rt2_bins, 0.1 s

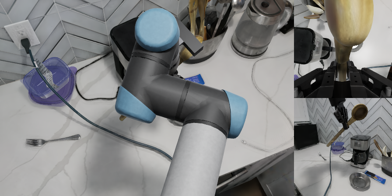R 492 -247 362, 23 -22 -95, -94 -31 -16, 16. Camera 119 -49 1025, 43 -16 -89, -36 -93 0

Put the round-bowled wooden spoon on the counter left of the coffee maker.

0 123 146 117 138 134 131 254
